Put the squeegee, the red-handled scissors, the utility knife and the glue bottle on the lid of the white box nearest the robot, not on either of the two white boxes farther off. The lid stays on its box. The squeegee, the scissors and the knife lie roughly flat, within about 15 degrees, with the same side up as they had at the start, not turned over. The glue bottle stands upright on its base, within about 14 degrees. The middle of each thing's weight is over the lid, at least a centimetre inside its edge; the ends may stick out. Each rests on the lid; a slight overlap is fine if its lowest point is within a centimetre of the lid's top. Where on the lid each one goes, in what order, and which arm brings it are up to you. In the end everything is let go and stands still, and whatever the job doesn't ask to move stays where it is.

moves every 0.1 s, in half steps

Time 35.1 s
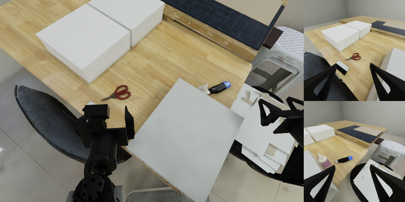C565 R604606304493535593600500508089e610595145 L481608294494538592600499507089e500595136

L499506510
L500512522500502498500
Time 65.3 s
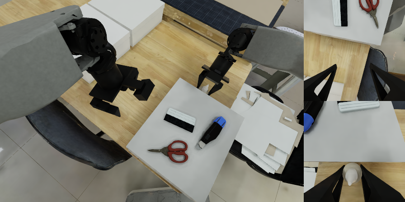C565 R559634320464579450419501559039e644557269 L492609299528595487459500409088e410548221

R514418529500502500490
R513384543502514502490
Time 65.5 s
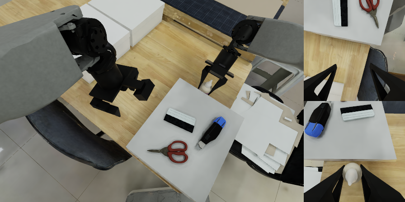C565 R560625322463578450420501561039e647553270 L492609299528595487459500409088e410548221

R509366549504526500490
R490380521502526500490
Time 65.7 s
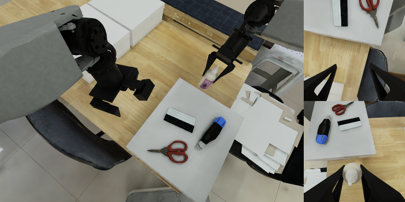C565 R560612326458578454427501568039e651549270 L492609299528595487459500409088e410548221

R472400494502524500490
R441434458500524500490e531480492
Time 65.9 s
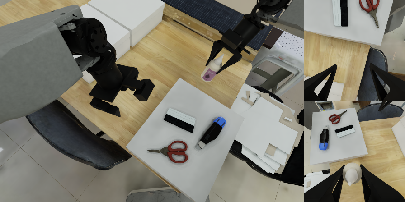C565 R557603326453579460435500576039e655546270 L492609299528595487459500409088e410548221

R421462428500524500490e523498488
R427496421498518500490
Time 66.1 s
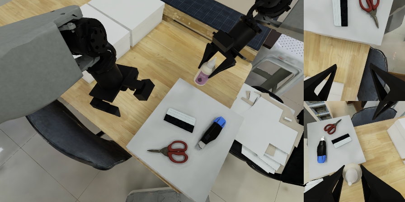C565 R548600319450579464441500581039e657546269 L492609299528595487459500409088e410548221

R439520426498512500490
R460534447498506500490
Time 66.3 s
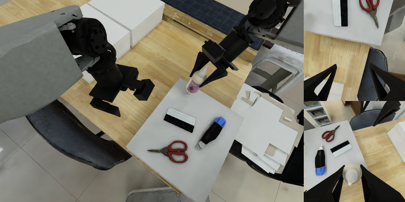C565 R542603313448579466445500583039e657548267 L492609299528595487459500409088e410548221

R473536462
R483530479
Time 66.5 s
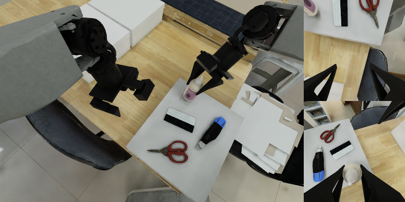C565 R541607310449579466445501584039e657550266 L492609299528595487459500409088e410548221

R485520489
R492512495
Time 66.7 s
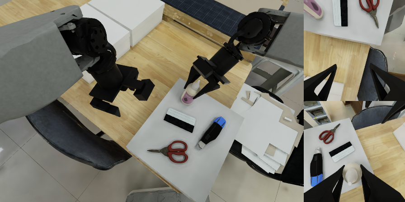C565 R540609308449579465445501583039e656552266 L492609299528595487459500409088e410548221

R496508500
R500506500
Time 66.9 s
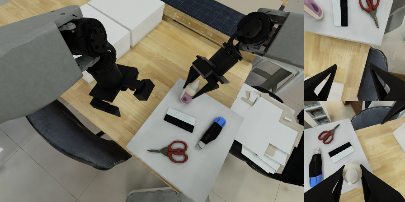C565 R539609308448578465445500583039e655552266 L492609299528595487459500409088e410548221

hold
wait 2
R500498502500500500530
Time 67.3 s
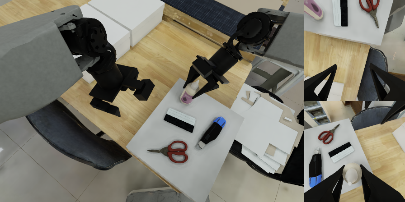C565 R539609308448578465445500583040e655552266 L492609299528595487459500409088e410548221

R500496502500500500530
R504492504500500500527
